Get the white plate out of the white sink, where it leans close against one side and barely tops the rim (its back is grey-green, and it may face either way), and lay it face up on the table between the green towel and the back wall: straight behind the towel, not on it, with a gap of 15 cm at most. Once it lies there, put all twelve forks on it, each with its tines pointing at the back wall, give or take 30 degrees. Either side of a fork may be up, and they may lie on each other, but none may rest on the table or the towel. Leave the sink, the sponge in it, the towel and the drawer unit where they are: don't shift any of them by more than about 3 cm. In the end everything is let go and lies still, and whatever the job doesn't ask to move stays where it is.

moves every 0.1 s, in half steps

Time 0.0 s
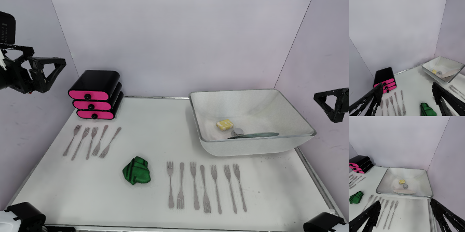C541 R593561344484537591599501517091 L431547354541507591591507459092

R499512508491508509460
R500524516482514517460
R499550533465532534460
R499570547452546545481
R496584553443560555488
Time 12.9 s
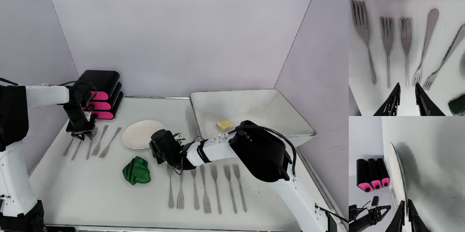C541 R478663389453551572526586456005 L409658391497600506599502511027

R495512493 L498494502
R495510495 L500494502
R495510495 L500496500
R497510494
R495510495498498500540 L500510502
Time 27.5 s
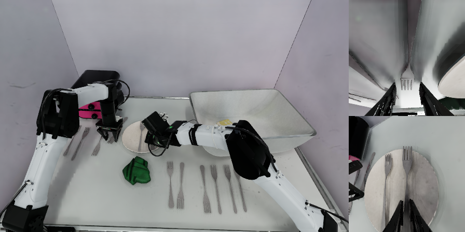C541 R479665399470573561591540497010 L431669398495597476598500480042

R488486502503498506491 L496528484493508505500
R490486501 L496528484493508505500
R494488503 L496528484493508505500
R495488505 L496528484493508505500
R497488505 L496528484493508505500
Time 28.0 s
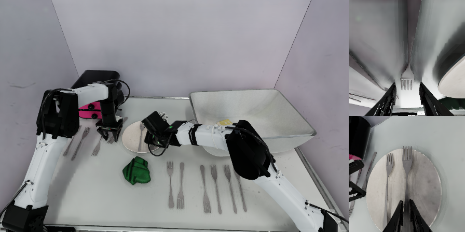C541 R478665398469573561591542497010 L431669398495597476598500480042

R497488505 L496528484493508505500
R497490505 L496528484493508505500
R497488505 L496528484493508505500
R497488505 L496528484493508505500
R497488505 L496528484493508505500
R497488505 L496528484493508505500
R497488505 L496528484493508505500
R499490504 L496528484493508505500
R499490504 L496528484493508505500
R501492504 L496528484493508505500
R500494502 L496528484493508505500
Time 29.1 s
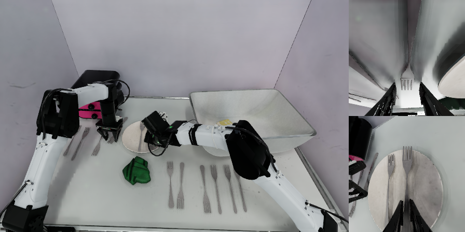C541 R478664399468572562590543498010 L431669398495597476598500480042

R502494502 L496528484493508505500
R502494502500502500514 L496520484493508505500
R502494502500500500514 L496510484493508505500
R502472502500500500512 L496510484493508505460
R502450502 L496512484493508505460
R517438481501502494500 L498490488494508503476
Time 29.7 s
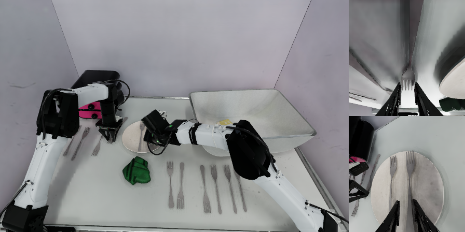C541 R477662399467571562590544498022 L430669398494597476598501480023

R536436458500502486500 L498468488494508503478
R577442416498504472508 L500432488494508503478
R604432382501506464508 L500398488494508503478
R623428361506506461506 L517392493507536505490
R629430360509508462500 L531402489517562506490
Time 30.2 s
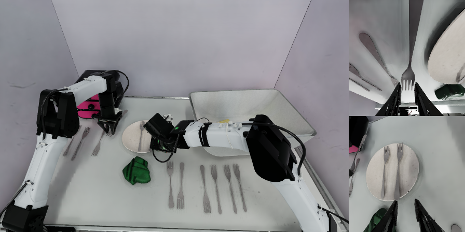C541 R490655382478577560596529499030 L431659400494598480597501476023

R639450362511510464500 L547416487526588510490
R648468369509512464500 L560410497536604509490
R657490372507512467500 L563408519547612505490
R659496375506512469500 L560416536551612505490
R664508381500512474500 L559432544552612507490
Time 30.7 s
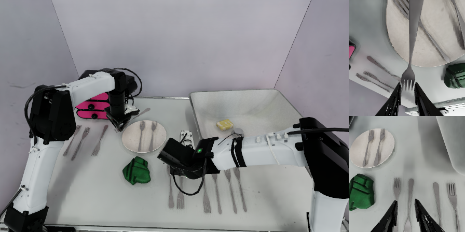C541 R513652355490578561599512501030 L443648397486599503567512427023

R665518387499512478500 L562442549552612509490
R666534395493512481500 L568452553552614509490
R663548401491512483500 L573454554554616508490
R635548426492512485500 L583454556557616506490
R609548443492512487500 L585454558559616505490
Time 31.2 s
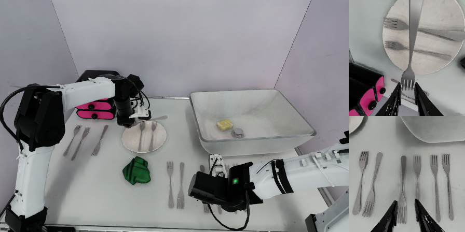C541 R537658335498582557600504499030 L453647402496595531511531406023

R571548473495510491500 L589460558561616503490
R551552488497508492500 L593464557563616501490
R532538497497506496500 L597476552562618497490
R524524498499506496500 L602482550562620493490
R524518496499504494500 L604494545563620489490
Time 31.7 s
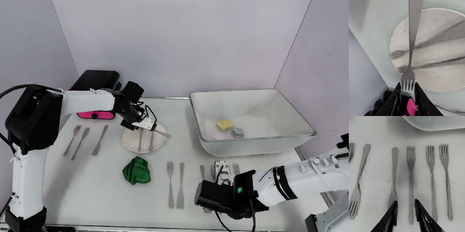C541 R541664333498583556600504497030 L464652408521586547454551428023

R530514498499504492500 L607504541564620482490
R532516495499504490500 L586524534556596482490
R534516495498504488500 L563546529544572485490
R536522495498504488500 L541546518531546489490
R536530495498504488500 L532532513523530491490
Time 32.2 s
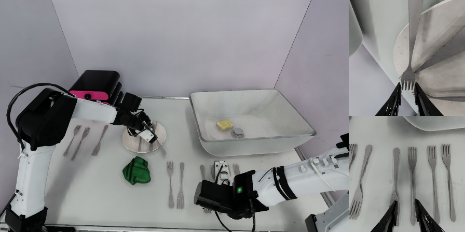C541 R540664333497582557600505497030 L474663412549574547433566466023

R536534495498504488500 L526502512519518491490
R536536495498504488500 L520492509515512492490
R534534497498504488500 L513496504509510495490
R532532497499504490500 L510498501506508497490
R534530495499504490500 L508500501506506497490
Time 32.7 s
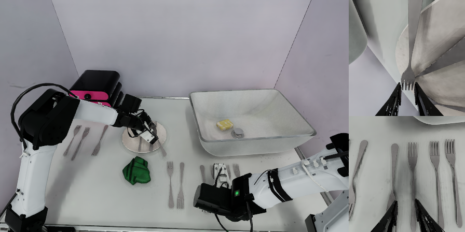C541 R540668333498583556600505497030 L476662414552570548433569472023

R536530495499504490500 L508500501506506497490
R536528497499504490500 L508500501504506497490
R534528497498504488500 L508500501504506497490
R534528495498504488500 L508500501504506497490
R534532495498504488500 L508500501504506497490
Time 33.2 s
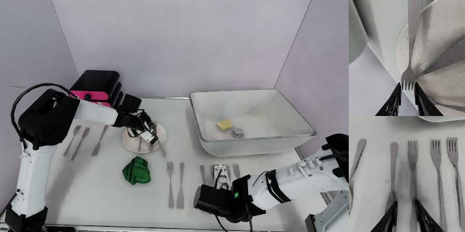C541 R540669334497582557600505497031 L476662414552570548433569472023

R536532495496504488500 L508500501504506497490
R537532492496504488500 L508500501504506497490
R539532490494504487500 L506500501504504497490
R539532490494504487500 L504498501
R539532488492504487500 L504496501
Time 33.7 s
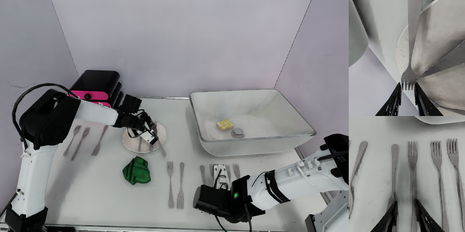C541 R540669334497581559600506497031 L476663414554569548433570475023

R539532488492504487500
R539532488492504487500
R539532488492504487500
R539504488492504487500 L500476498
R539476488492504487500 L500452498
R536458501492502487500 L497424496
R530440514494500489500 L493394495500498498490
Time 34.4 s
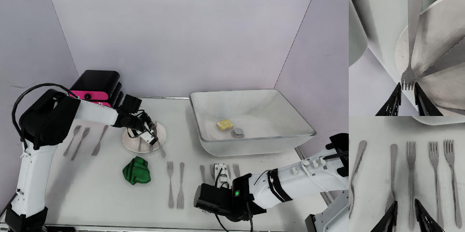C541 R541666334498582557600505496031 L476663413553571546432568473023

R527468520497500490500 L459376472490484503490
R531506518498500486500 L426370452485470506490
R535528505496498484500 L383388422476460514490
R532528499496498484500 L348424401467452523490
R532522495496498486500 L325474382459452534490
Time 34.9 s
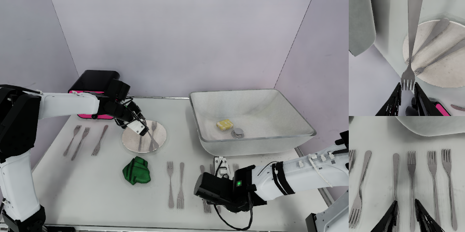C541 R540664338497582557600506496031 L463642403544576548434564460023

R531516493496500486500 L318504375454456541490
R531516493498500486500 L317524369454460545490
R533516493498502486500 L318530365455462549490
R534524495498502486500 L322542365457462553490
R534530495498502486500 L327550366458462555490
